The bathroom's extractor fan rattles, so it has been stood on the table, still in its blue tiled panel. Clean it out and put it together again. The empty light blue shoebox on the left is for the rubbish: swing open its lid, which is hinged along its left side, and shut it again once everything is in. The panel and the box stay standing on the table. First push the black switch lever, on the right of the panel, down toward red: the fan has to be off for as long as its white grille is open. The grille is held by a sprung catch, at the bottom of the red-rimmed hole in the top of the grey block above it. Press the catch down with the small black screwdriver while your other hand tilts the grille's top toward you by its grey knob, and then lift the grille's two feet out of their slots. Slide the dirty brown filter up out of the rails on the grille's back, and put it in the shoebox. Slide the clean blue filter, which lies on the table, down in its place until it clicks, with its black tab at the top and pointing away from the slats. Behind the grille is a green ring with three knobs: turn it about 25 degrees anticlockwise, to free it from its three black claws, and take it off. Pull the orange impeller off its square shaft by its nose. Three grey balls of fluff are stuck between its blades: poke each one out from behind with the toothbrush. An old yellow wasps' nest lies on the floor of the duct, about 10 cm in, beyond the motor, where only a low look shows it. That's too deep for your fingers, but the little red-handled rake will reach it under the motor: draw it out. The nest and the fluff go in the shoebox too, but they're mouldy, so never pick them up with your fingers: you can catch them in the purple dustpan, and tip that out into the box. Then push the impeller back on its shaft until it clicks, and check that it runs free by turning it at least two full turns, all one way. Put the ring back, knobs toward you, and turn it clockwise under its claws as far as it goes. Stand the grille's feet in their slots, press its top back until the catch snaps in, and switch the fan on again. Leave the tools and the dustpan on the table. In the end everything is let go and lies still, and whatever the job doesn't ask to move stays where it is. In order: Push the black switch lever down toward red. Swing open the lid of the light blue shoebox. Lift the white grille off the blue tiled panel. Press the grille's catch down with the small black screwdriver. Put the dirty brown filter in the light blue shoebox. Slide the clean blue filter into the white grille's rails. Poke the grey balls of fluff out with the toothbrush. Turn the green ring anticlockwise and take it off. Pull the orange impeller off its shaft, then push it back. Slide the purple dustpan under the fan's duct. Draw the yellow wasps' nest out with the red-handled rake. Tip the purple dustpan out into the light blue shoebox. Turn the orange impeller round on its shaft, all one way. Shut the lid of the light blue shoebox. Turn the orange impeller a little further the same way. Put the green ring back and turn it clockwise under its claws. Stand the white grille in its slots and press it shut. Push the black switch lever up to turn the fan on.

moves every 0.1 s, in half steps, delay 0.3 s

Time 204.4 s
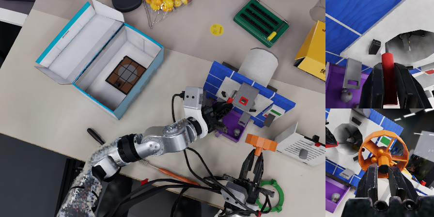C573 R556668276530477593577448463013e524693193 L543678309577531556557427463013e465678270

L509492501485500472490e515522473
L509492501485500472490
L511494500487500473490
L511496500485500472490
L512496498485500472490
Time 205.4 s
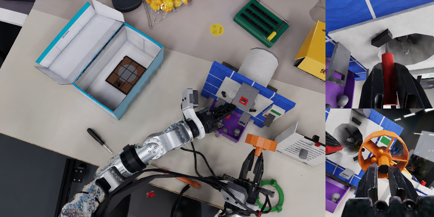C573 R556668276530477593577448463013e524693193 L546678308585512551524404483013e467685262

L496498484
L497496482504504499490
L497496482
L497496482
L497496482
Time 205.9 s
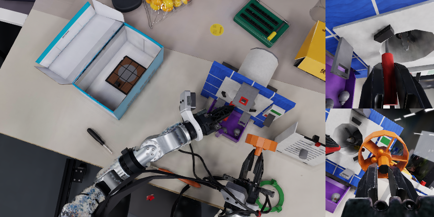C573 R556668276530477593577448463013e524693193 L545679307585512551523404484013e467687259

L497496482
L497496482e500510483
L496498480504504499490e500510483
L497496482
L497496482
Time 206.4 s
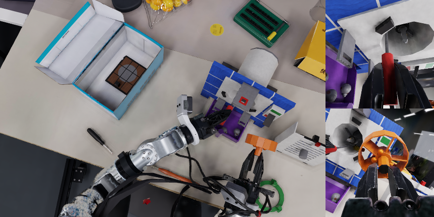C573 R556668276530477593577448463013e524693193 L543679304586511551522404483013e465688257

L495498483
L498496484
L497498482504504500490
L496498480
L498498479
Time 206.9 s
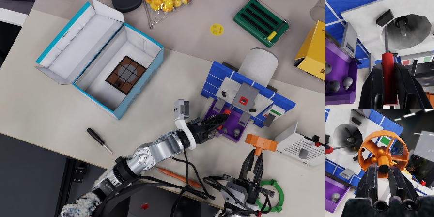C573 R556668276530477593577448463013e524693193 L541679301586510550521404482013e464690254

L498498479
L496498480504504499490
L497498482
L497498482
L496500480
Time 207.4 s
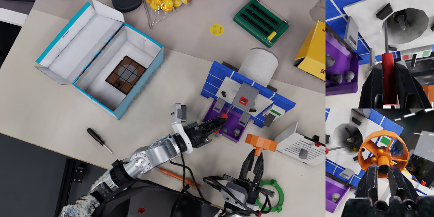C573 R556668276530477593577448463013e524693193 L539680299586509550521404481013e462691252

L496500480504504499490
L496500480504506499490
L496500480504506499490
L498498479
L498498479
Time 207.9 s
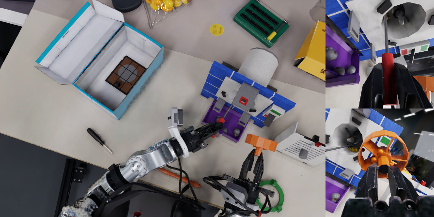C573 R556668276530477593577448463013e524693193 L537680296587508549520404479013e460692250

L496500480
L497500482504504499490
L497500482504506499490
L495500481504506499490
L496500480504506499490
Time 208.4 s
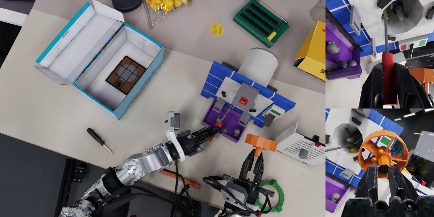C573 R556668276530477593577448463013e524693193 L535681293588506548519404478013e457693248

L496500480
L496500480
L496500480501504497490
L495500481503506497490
L495502481503506497490
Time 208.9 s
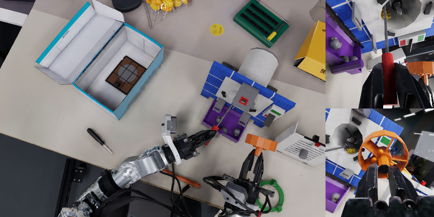C573 R556668276530477593577448463013e524693193 L533681291588505547518405476013e455693246

L496500480504506499490
L496500480504506499490
L495500481504506499490
L496500480503506497490
L496500480503506497490
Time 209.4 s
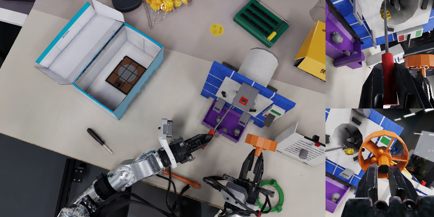C573 R556668276530477593577448463013e524693193 L531682289589503545516405475013e452693244

L494500479503506497490
L496500480501506497490
L496498480503506497490
L495500481503506497490
L495500481503506497490
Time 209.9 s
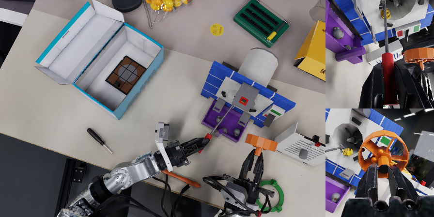C573 R556668276530477593577448463013e524693193 L529683286590501543514405473013e449693242

L499498486
L502496489
L505496490
L505496492
L503496492
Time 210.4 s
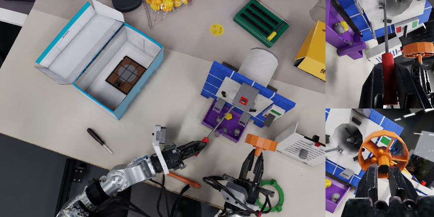C573 R556668276530477593577448463013e524693193 L528683284591500541513405471013e447693241

L503496492
L503496492
L503496492
L503496492
L503498492
L502500495
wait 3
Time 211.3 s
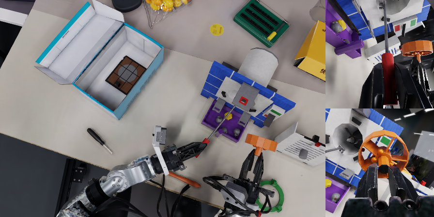C573 R556668276530477593577448463013e524693193 L528683283591499540512405471013e446693240

hold
L483496485501498504490
L464492473502496506490
L450490483510490515490
L448488505519486522490
L443494524524482529490
L441502530523480532490
L441508531522478534490
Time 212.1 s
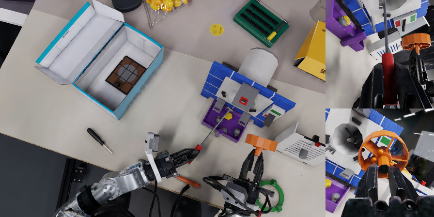C573 R556668276530477593577448463013e524693193 L522683280590504542518407469013e441691236

L444510533522480534490
L449514535523480536490
L454518537521482537490
L462520541519482538490
L467520543520484540490
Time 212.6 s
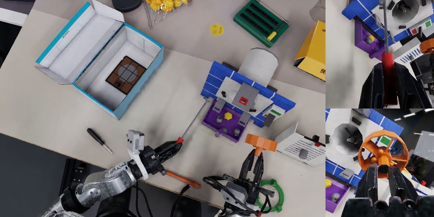C573 R556668276530477593577448463013e524693193 L511684285582517555545421458013e434688237

L477518545520484540490
L483522545518486540490
L495526547514486542490
L500530549513488544490
L510530554513488544490
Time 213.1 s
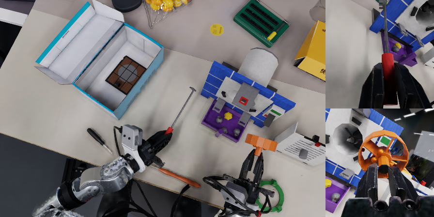C573 R556668276530477593577448463013e524693193 L505688292569529566568443454013e433686242

L513530555513490544490
L517530555513490544490
L517530555513490544490
L509522539510492531490
L504524533509492529490
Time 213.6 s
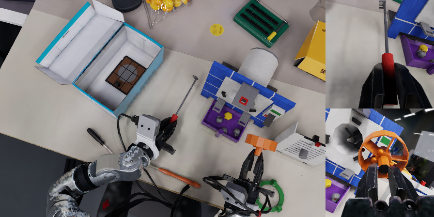C573 R556668276530477593577448463013e524693193 L509692302556539573583471452013e441687254

L503524531508492527490
L509520533509494524490
L501522523507494517490
L494520517505494509490
L494516513503496503490
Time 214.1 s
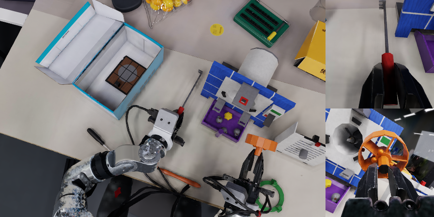C573 R556668276530477593577448463013e524693193 L513697309545545577588494453013e449685261

L496512512
L496510512
L496510512
L496510512
L496504512
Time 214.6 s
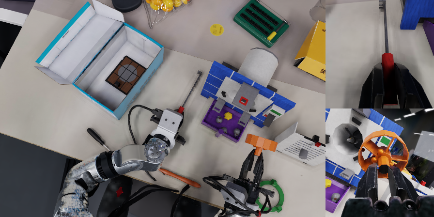C573 R556668276530477593577448463013e524693193 L513702310541546578589500454013e451685261

L495500510
L495500508
L495500508
L495500508
L495500508
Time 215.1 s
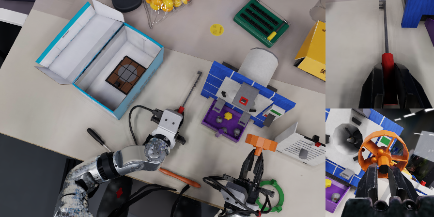C573 R556668276530477593577448463013e524693193 L513703310541546579589499454013e451686261

L495500508
L494500507
L494500507
L495500504
L495500504
L495500504
L495500504
L495500504
L495500504
L497500503
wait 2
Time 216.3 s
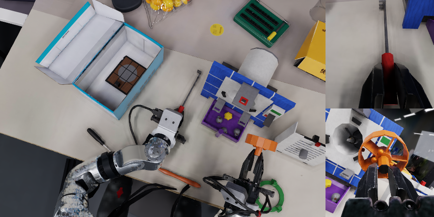C573 R556668276530477593577448463013e524693193 L513703311541545579589499454013e451686261

L498500501500498500521
L498500501500498500521
L500498500500500500517
L504494500
L504494499
L504494499
L504494499
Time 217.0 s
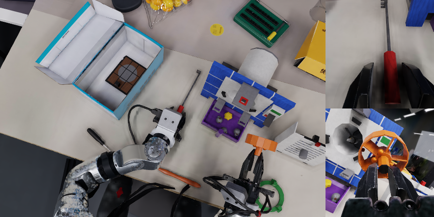C573 R556668276530477593577448463013e524693193 L512704311539546579589501455033e451686261

L500470489
L495444481
L503440480501514497500
L512452482501528497500
L518472486502540499500
L527482485499544498500
L530486488499546498500
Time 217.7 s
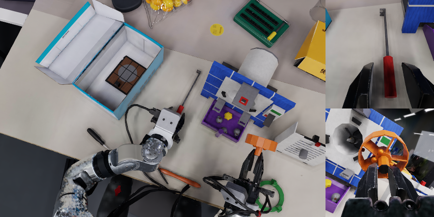C573 R556668276530477593577448463013e524693193 L511698309542546578588502452033e449684262

L532486488499546498500
L528490489498546501500
L529494487498546501500
L528494489498544501500
L528492489500544500500
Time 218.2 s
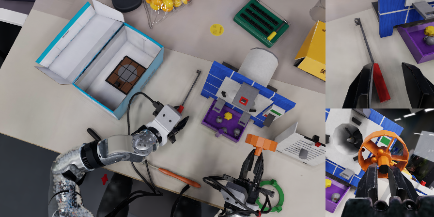C573 R556668276530477593577448463013e524693193 L516695307564547561568502426033e443678267

L527488492500544500500
L525490492501544502500
L525490492501544502500
L522490491501544502500
L522488491501544502500
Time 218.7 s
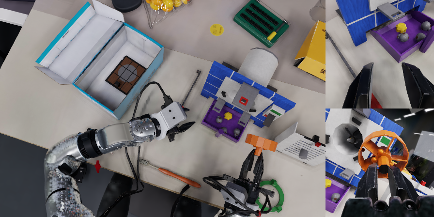C573 R556668276530477593577448463013e524693193 L521694304580549535539502408033e442671272

L520488492501542502500
L520488492501542502500
L522488489501544502500
L522486489501544502500
L520488490501544502500
